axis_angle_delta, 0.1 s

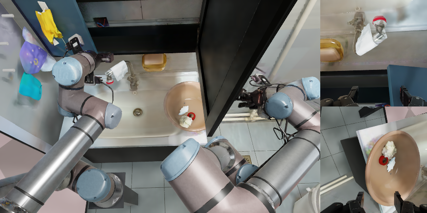R 342 -315 228, 33 46 -83, 26 80 55, 54. L 509 290 389, 81 -5 -59, 7 100 1, 72. Camera -98 32 1008, 48 1 -88, -2 -100 -2

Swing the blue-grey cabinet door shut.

right position: 0.0 0.0 0.0; rotation: -0.41 0.88 0.26 0.1; gripper: 5.5
left position: 2.5 -0.6 0.1; rotation: 0.00 -0.01 1.00 2.0; gripper: 7.2
